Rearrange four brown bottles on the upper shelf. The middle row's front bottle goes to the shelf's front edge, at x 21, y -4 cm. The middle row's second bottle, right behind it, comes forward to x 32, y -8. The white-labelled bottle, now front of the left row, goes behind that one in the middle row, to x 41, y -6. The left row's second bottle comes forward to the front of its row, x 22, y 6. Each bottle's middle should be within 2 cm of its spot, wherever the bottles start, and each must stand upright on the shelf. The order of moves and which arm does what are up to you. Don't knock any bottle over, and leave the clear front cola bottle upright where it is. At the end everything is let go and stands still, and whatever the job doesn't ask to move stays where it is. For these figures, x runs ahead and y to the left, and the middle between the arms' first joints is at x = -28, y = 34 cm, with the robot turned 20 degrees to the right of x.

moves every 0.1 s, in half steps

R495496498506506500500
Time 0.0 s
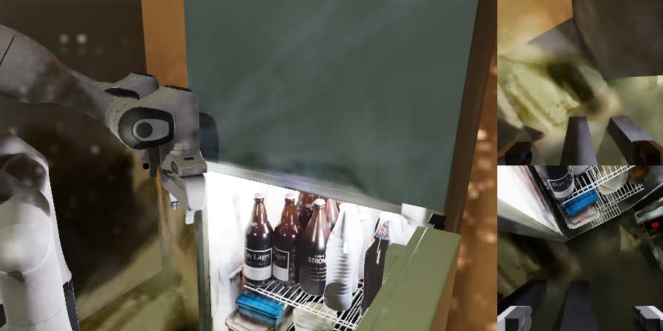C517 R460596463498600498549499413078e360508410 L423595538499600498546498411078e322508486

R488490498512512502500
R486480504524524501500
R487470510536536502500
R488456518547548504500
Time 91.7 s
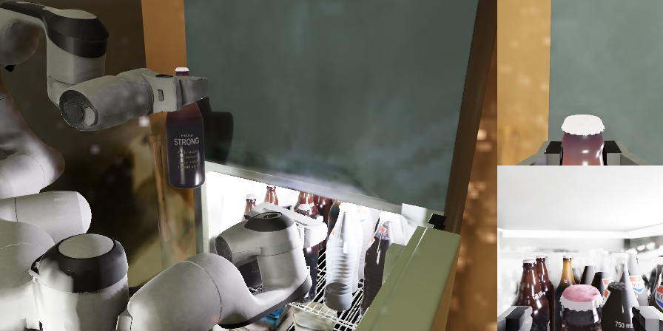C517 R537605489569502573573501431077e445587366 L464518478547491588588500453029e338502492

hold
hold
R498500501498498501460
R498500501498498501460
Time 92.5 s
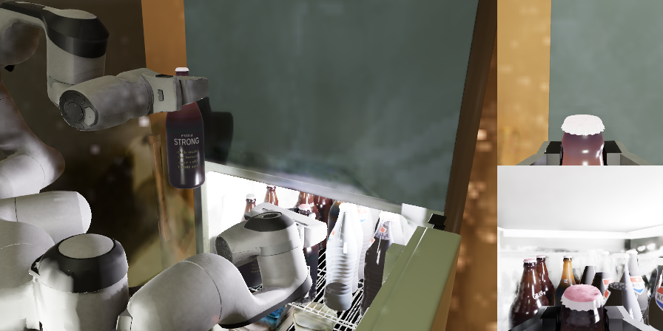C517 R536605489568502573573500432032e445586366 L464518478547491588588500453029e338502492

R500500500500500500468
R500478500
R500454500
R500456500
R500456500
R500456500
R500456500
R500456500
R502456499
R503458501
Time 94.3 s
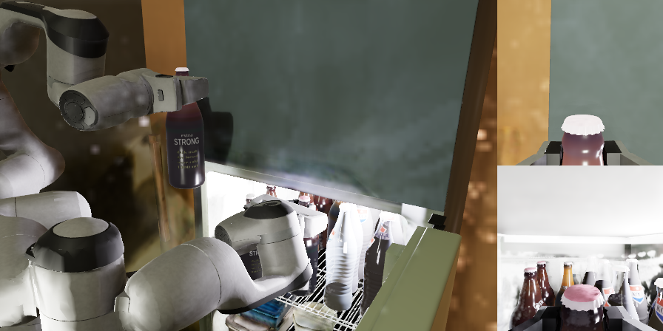C517 R536599489569503573573499431032e445581366 L464518478547491588588500453029e338502492

R523502538508506494490
R529500559512508488490
R544502568512512486490
R557506569512518486490
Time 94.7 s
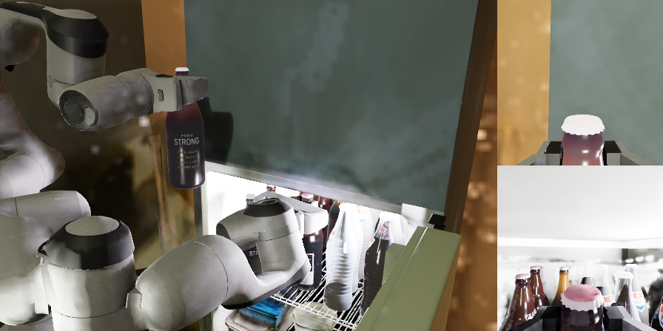C517 R540598494573498568568499427032e448581369 L464518478547491588588500453029e338502492

R560512564511522489490
R555518559505524491490
R543520556501522493490e541520552
R532520556500522494490e536512550
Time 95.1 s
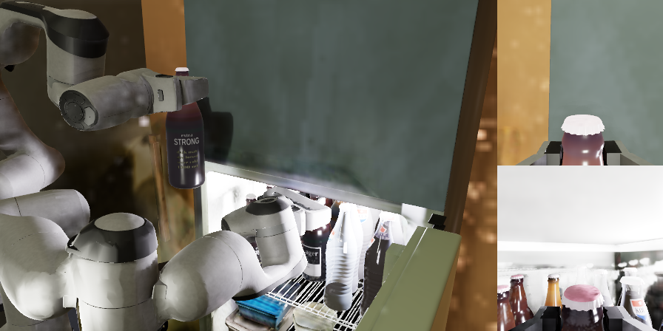C517 R546599502581493558558501419032e454583375 L464518478547491588588500453029e338502492

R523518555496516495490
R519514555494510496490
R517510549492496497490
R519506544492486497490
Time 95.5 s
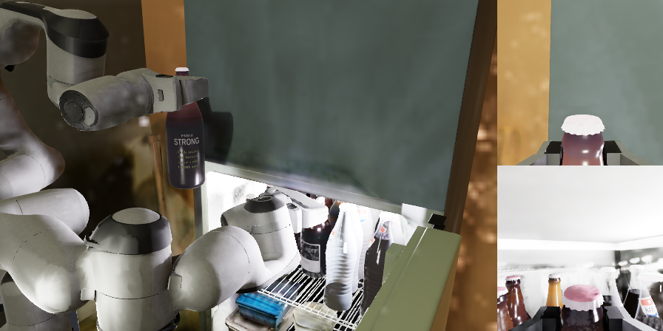C517 R547601509583493555555502416032e457583381 L464518478547491588588500453029e338502492

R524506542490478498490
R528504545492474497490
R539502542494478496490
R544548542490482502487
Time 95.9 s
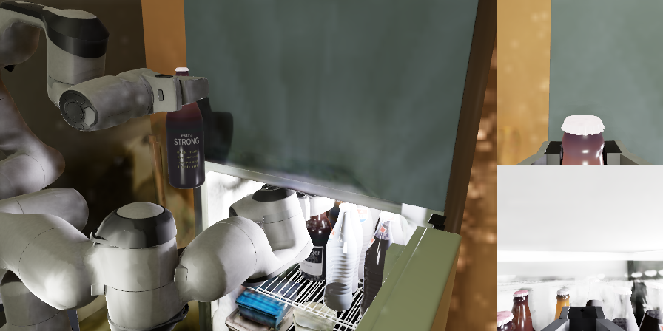C517 R549593512579490561561501421000e459583383 L464518478547491588588500453029e338502492

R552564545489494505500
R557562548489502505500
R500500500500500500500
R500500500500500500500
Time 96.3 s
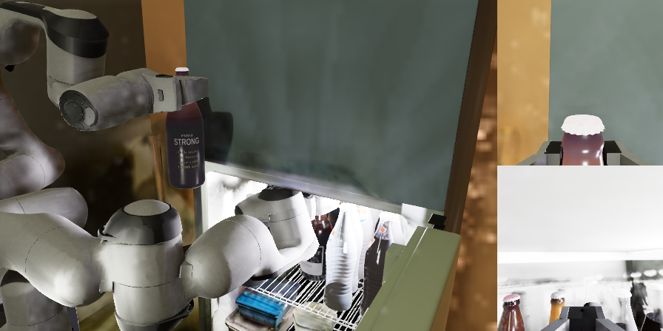C517 R553593513580489559560503420000e461583386 L464518478547491588588500453029e338502492

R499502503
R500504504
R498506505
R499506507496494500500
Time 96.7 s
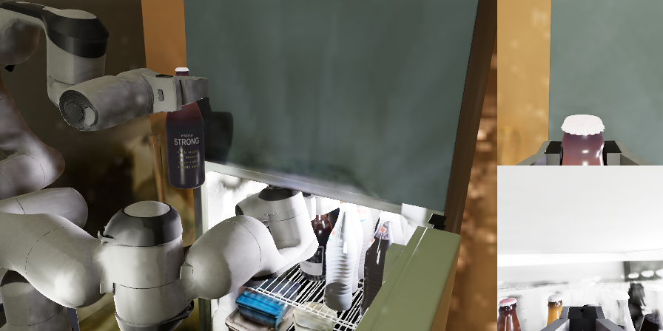C517 R554592513581489558558504419000e461583387 L464518478547491588588500453029e338502492

R499508509496494500500
R499508509496494500500
R499508509495494498500
R499508509495494498500
R501508508495494498500
R501508508495494498500
R501508508495494498500
R503508507495496498500
R505506507
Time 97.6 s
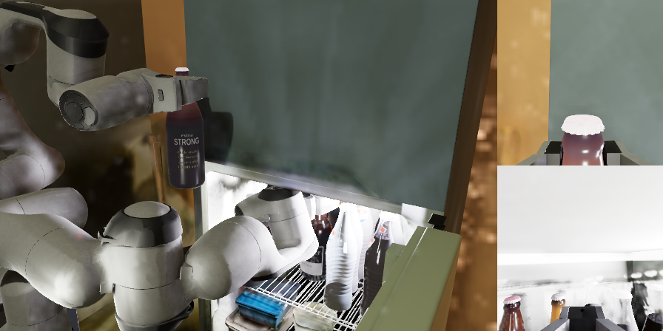C517 R553593514580489559560503420000e461583386 L464518478547491588588500453029e338502492

R506504504
R508504503
R508504503
R507502501e502496506
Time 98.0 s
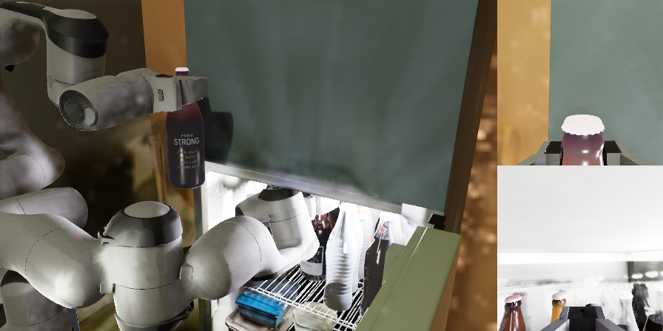C517 R553593514579489560561502420000e461583386 L464518478547491588588500453029e338502492

R506498500503504501500e501498502
R507496497503504503500e500500500
R507496497503504503500e500500500
R507496497503504503500
R507496497503504503500
R507496497503504503500
R506498498
R504498498
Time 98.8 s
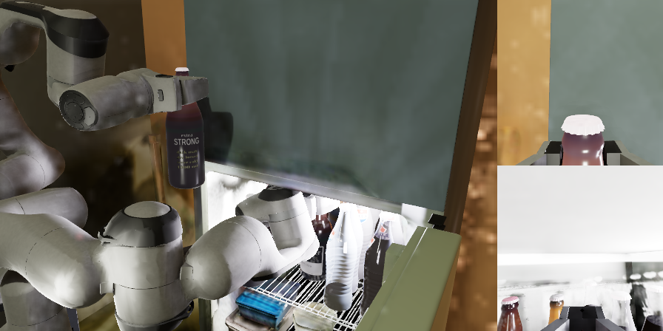C517 R554592513580488559560503420000e461583387 L464518478547491588588500453029e338502492

hold
hold
hold
hold
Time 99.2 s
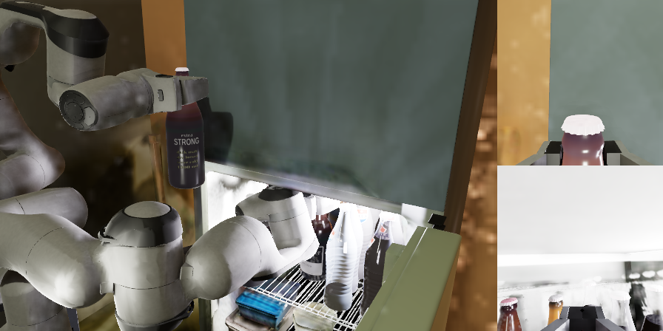C517 R554592513580488558559504419000e461583387 L464518478547491588588500453029e338502492

R494500492500500500540
R489502483498500501540
R478506468498500501540
R470510454496500502540
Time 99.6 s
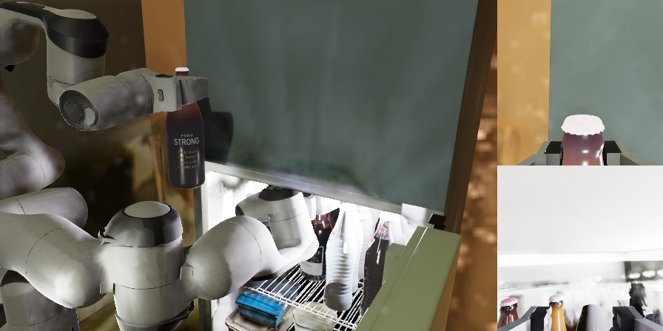C517 R554592513580489558559504419054e461583387 L464518478547491588588500453029e338502492

R463520438493500503531
R457532423490500502517
R500500500500500500500
hold
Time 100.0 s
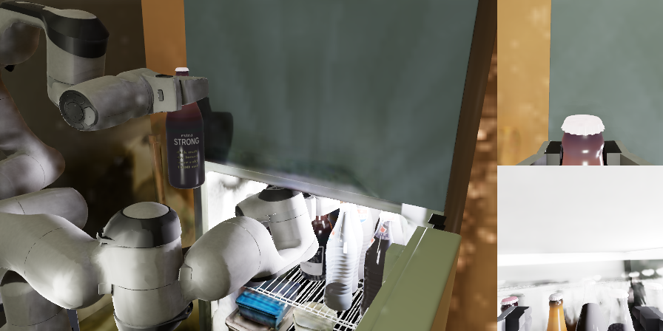C517 R554593513580489559559505420077e460583386 L464518478547491588588500453029e338502492

R500502504
R498504505
R498506505
R495508504
R495508504
R494510502
R493512503
R493514503
R492516501
R490518502
R489520500
R489520500
R485522495504500500500
R481522491509498501500
R478524483509498501500
R473526477508498499500
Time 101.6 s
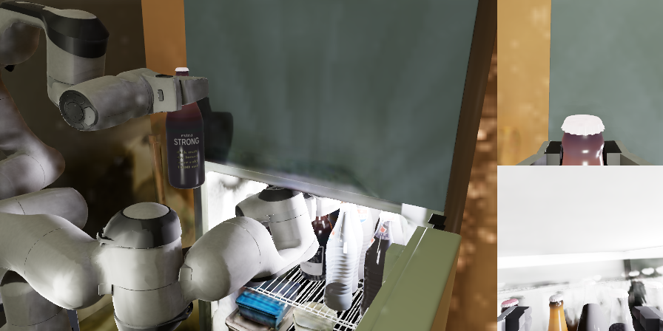C517 R554592513580489559559507420077e460584386 L464518478547491588588500453029e338502492

R468530470506500500500
R465532463506500500500
R465532463506500498500e471554458
R461536458
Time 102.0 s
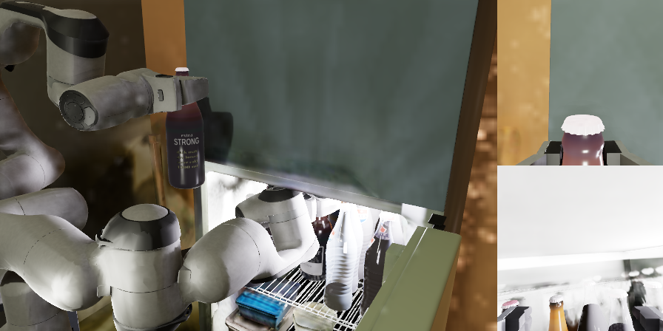C517 R553592512580488559560508420077e460584385 L464518478547491588588500453029e338502492

R459540454502500499500
R500500500
R500500500
R501496508
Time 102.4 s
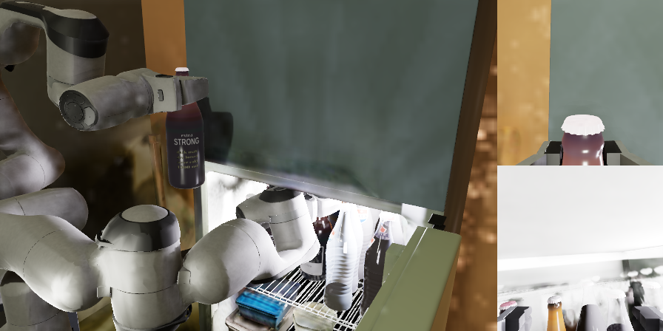C517 R554592511580488558559509420077e460584385 L464518478547491588588500453029e338502492

R501498508
R499500507
R499502507
R496504506
R496504506
R495506504
R493508505
R493510505
R493512503
R491514504
R490516502
R491516504
R491518504
R490518502502500495500
R490520502502500495500e497544497
R490520502504500494500e495550498
R490522502504500494500
R490524502504500494500
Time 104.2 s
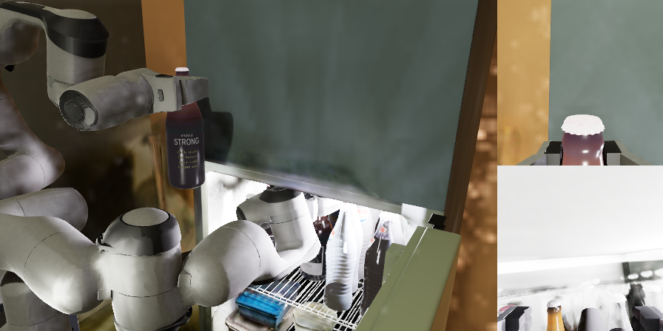C517 R554591512580486558559509420077e460586386 L464518478547491588588500453029e338502492

R488528503
R487532501
R487534501
R486534502
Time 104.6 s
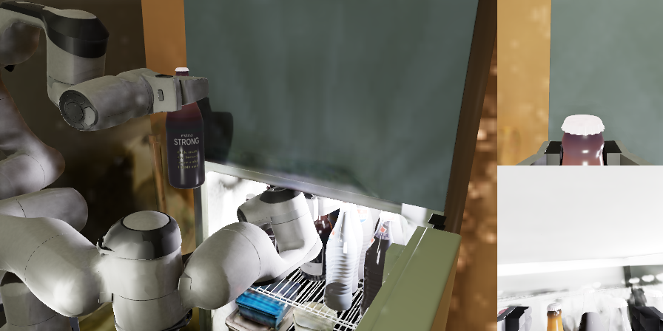C517 R554590512580484558560507420077e460587386 L464518478547491588588500453029e338502492

R487536501
R488532498
R490526498
R492516497
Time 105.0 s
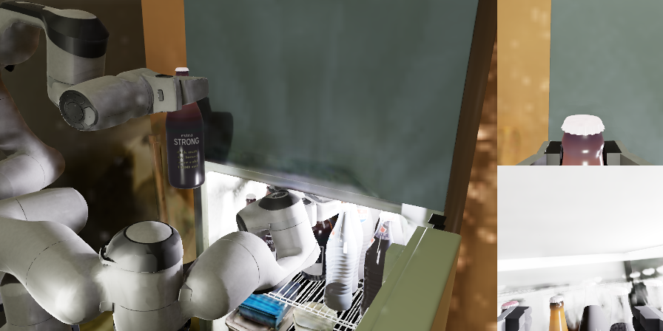C517 R554595513580484558560510421077e460591386 L464518478547491588588500453029e338502492

R493504494
R495496493
R497494493
R499494492
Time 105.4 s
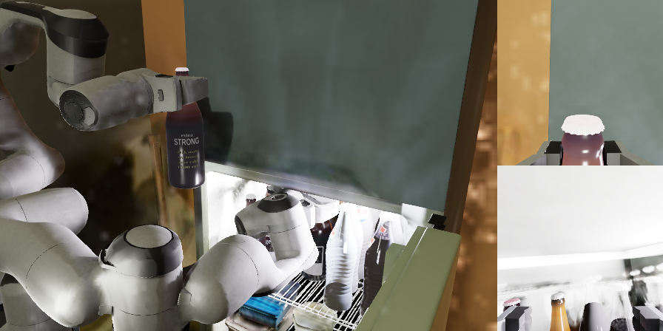C517 R553595512580484558560510421077e460593386 L464518478547491588588500453029e338502492

R500496494
R499496498
hold
hold
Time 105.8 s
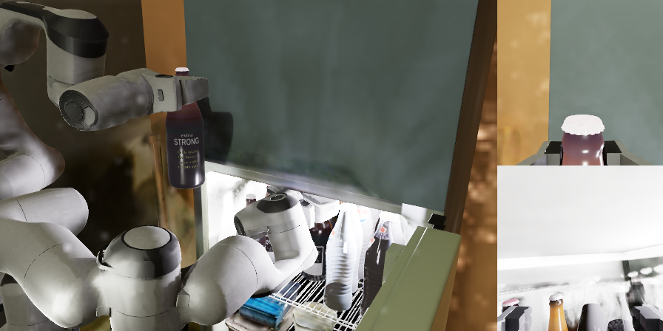C517 R553595512580484558560509420077e459593385 L464518478547491588588500453029e338502492

hold
hold
hold
hold
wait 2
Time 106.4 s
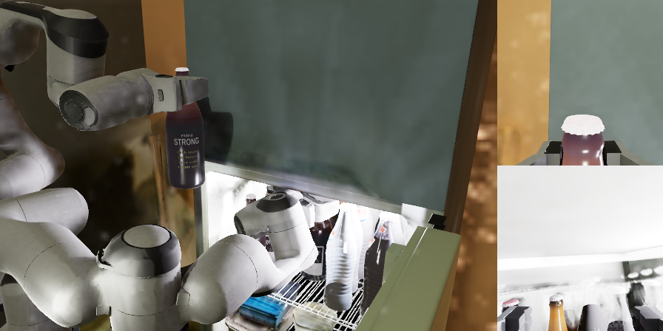C517 R553594512580483558560508420077e459592385 L464518478547491588588500453029e338502492

hold
R501504502
R502504504
R502504504
